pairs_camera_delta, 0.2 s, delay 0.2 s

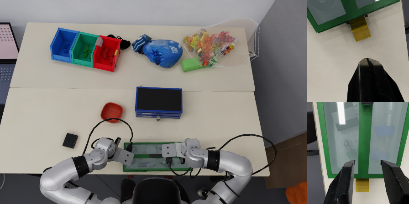R 113 209 935, -10 35 93, -3 -94 35, 28. L -162 210 919, -1 36 93, -35 88 -34, 0. Camera 1018, 2 -37 -93

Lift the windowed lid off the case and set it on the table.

R: position x=-51 y=+2 z=-5 rotation rx=-0.9 ry=-3.1 rz=+1.6 grip=+2 | L: position x=-6 y=-2 z=-6 rotation rx=-0.4 ry=+4.5 rz=+12.7
